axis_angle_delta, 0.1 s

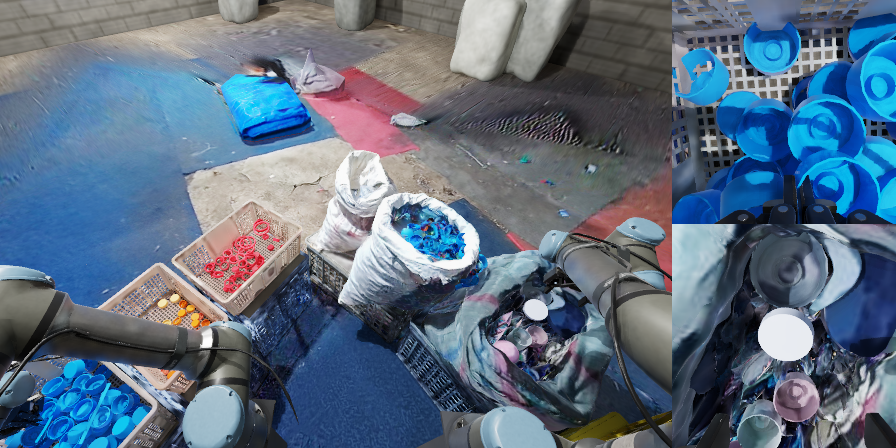R 378 -615 801, 0 0 -100, -43 -90 0, 87. L 10 928 576, 0 0 -100, 87 -49 0, 5. Camera -91 61 1606, 67 3 -74, 5 -100 1

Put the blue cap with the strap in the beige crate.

right position: 0.0 0.0 0.0; gripper: 8.8
left position: 0.0 0.0 0.0; gripper: 0.0
